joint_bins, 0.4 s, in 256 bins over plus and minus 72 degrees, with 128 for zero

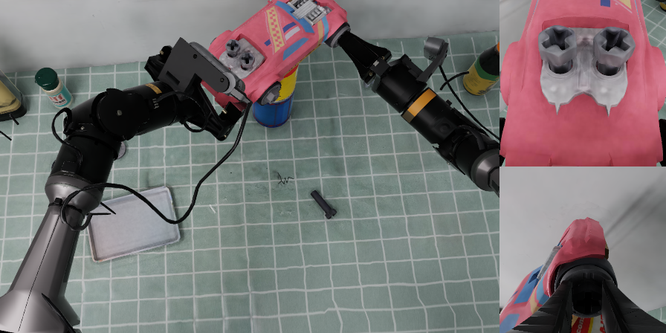R joints 2 113 -62 -43 -57 90, 516 -145 225, 79 62 1, 29 -35 -89, 18. L joints -15 105 -91 -44 43 58, 453 58 247, 48 -59 -64, -77 -63 0, 93. Camera 91 49 953, 32 -3 -95, -10 -100 0

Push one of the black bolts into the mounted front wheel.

129 127 129 129 130 149 107 128 128 128 128 128 128 212
